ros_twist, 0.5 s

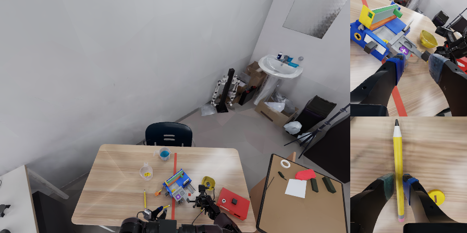R 246 -187 12, 21 1 -98, 6 -100 0, 8. L 166 53 147, 84 -53 -11, -40 -75 54, 28. Camera -66 -15 1238, 67 3 -74, 5 -100 1

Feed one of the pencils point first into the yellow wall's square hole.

right_twist: {linear: {x: 0.012, y: 0.073, z: 0.142}, angular: {x: 0.33, y: -0.21, z: -0.06}}
right_gripper: {position: 0.000}
left_twist: {linear: {x: 0.000, y: 0.000, z: 0.000}, angular: {x: 0.00, y: 0.00, z: 0.00}}
left_gripper: {position: 0.028}
